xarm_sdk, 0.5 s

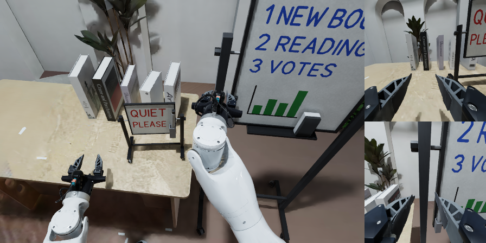R 633 -5 362, 98 -10 -17, -10 -99 0, 44. L 471 452 114, 98 18 -6, 17 -98 -8, 51. Camera 79 38 852, 64 9 -76, 14 -99 0
right.set_servo_cartesian([632.9, -4.9, 361.6, 178.8, -80.3, -4.5])
right.set_gripper_position(477)
left.set_servo_cartesian([470.6, 451.6, 114.0, -126.0, -84.0, -44.0])
left.set_gripper_position(560)

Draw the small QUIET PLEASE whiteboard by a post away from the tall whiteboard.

right.set_servo_cartesian([608.4, 0.4, 366.2, 179.2, -80.4, -4.5])
right.set_gripper_position(485)
left.set_servo_cartesian([505.9, 306.3, 105.9, -159.0, -82.6, -14.9])
left.set_gripper_position(552)
